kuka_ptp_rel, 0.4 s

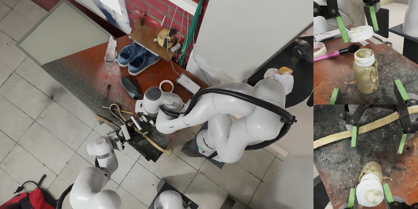R joints 47 -22 -37 -160 -6 138 -57, 341 -118 142, -9 15 -99, 96 -24 -12, 39. L joints 34 46 -43 -126 -43 116 148, 369 -65 75, -48 -85 -23, -87 49 1, 74. Camera 215 40 1373, 13 -19 -97, -82 -58 1

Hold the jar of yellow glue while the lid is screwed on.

R: PTP_REL {A1 -2.54, A2 -0.63, A3 4.03, A4 -2.29, A5 -7.02, A6 1.64, A7 2.91}
R: GRIP(0.0)
L: PTP_REL {A1 -1.06, A2 0.96, A3 -0.01, A4 -0.25, A5 -0.18, A6 1.91, A7 0.68}
L: GRIP(74.1)
